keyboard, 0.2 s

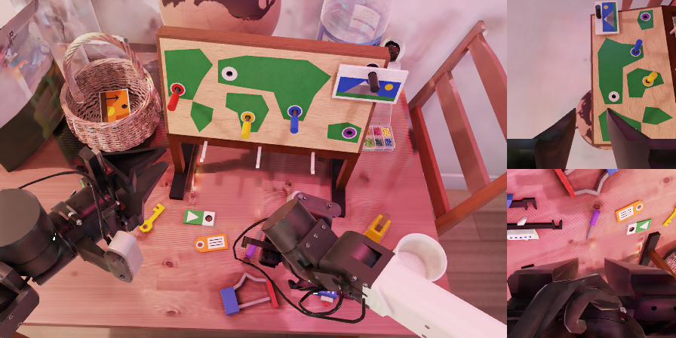R 70 686 259, -20 87 44, -94 -29 15, 30. L -107 460 291, 65 8 76, -2 100 -9, 29. Camera 849, 3 85 52, 100 -3 0

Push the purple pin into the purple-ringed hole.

R> a11 f13 w2 i1 e3 l3 z8 L> a8 r6 s6 e1 l1
